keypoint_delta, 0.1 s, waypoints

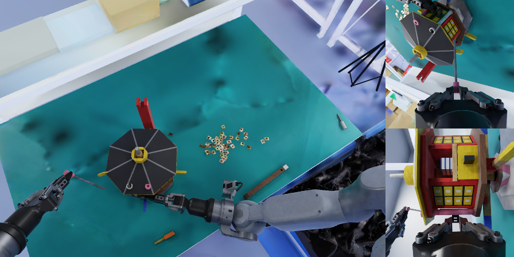R -129 781 175, -98 -1 21, 0 100 2, 13. L -293 617 188, 20 56 81, -86 50 -14, 11. Camera 906, 0 89 45, 100 0 0

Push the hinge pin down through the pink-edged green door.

R500500499500513501501487501 L520488509528485505510499495
